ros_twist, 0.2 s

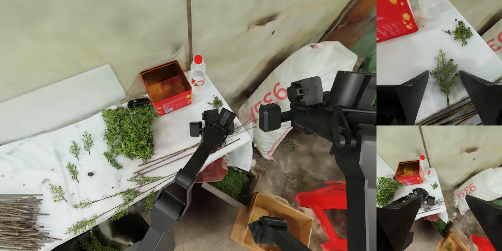R 330 -315 340, 74 -2 -67, -3 -100 0, 86. L 456 -192 17, 60 -14 -79, -22 -97 0, 62. Camera 149 -3 769, 40 -11 -91, -28 -96 0

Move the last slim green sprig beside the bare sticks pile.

right_twist: {linear: {x: 0.000, y: 0.000, z: 0.000}, angular: {x: 0.00, y: 0.00, z: 0.00}}
right_gripper: {position: 0.086}
left_twist: {linear: {x: 0.001, y: 0.000, z: -0.011}, angular: {x: -0.01, y: 0.00, z: -0.05}}
left_gripper: {position: 0.057}
